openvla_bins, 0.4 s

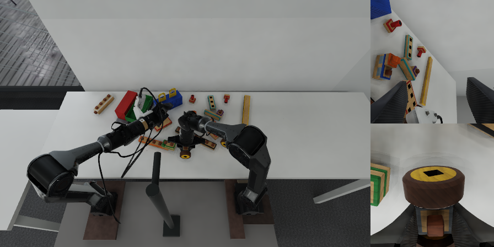R 2 117 913, -4 58 81, 100 5 2, 31. L -77 -54 835, 64 -44 64, 35 -57 -74, 59. Camera 889, 0 -54 -84

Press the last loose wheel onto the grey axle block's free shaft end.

128 132 135 128 128 128 0 128 128 128 128 128 128 162
